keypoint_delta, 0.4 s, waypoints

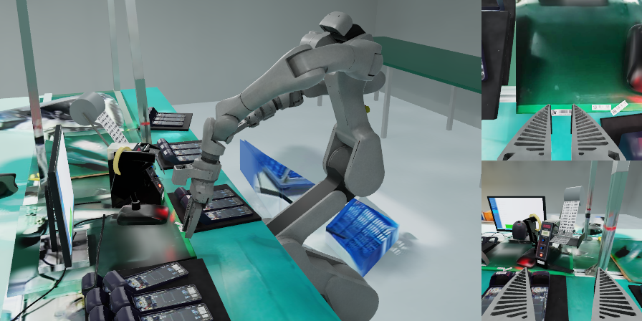R -85 622 2025, -87 36 -35, -37 0 93, 119. L -167 801 1555, -29 95 -9, -28 0 96, 37. Camera 841, 0 34 94, 100 0 0

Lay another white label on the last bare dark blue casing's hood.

R500500500498500504502500496 L485460651486494491485494500
